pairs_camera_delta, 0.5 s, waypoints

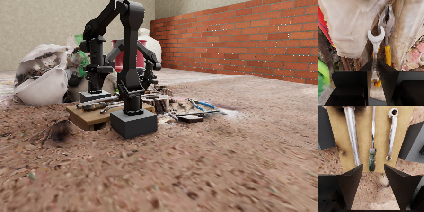R -279 -94 943, -3 98 20, 67 17 -72, 51. L -104 -126 1543, -19 95 25, 72 31 -62, 8. Camera 480, 0 -96 -27

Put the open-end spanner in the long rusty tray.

R: position x=+0 y=+0 z=+0 rotation rx=+0.1 ry=+0.0 rz=+0.0 grip=-1 | L: position x=+0 y=+7 z=+2 rotation rx=+0.1 ry=-0.3 rz=-0.2 grip=-8
